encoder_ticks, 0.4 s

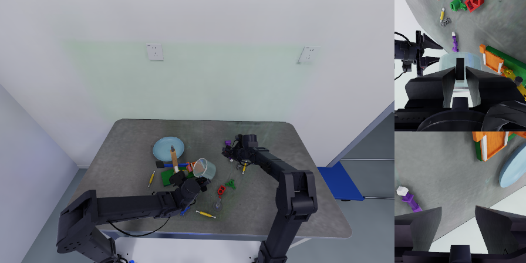R joints 4 108 75 -19 -24 19, 470 -188 123, 51 50 -70, -6 83 56, 44. L joints -61 93 52 11 -25 -67, 290 -61 156, 74 -47 -49, -2 70 -71, 12. Camera -75 -39 849, 70 1 -71, 2 -100 0
2097,3275,2898,1835,1776,2259,44,1351,3107,2645,2169,1758,1283,12

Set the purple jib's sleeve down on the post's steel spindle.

2126,3414,3051,1767,1988,2204,42,1343,3212,2793,1945,1674,1356,0
